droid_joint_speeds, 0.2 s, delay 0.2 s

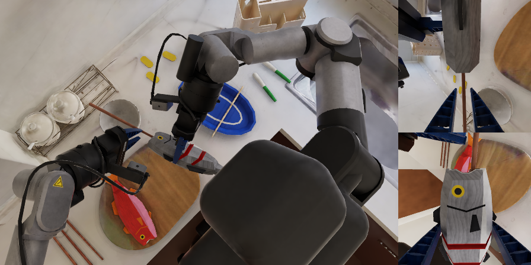R joints -56 -63 41 -115 -112 71 -53, 263 -24 407, -24 67 -71, 26 -66 -71, 77. L joints -70 68 -58 -104 -59 -53 36, 378 30 412, -2 -73 -68, -25 66 -71, 22. Camera 141 30 1240, 15 -15 -98, -70 -71 0

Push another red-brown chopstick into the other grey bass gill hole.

[0.00, 0.00, 0.00, 0.00, 0.00, 0.00, 0.00, 0.64, 0.00, 0.00, 0.01, 0.01, 0.01, -0.01, 0.00, 0.78]
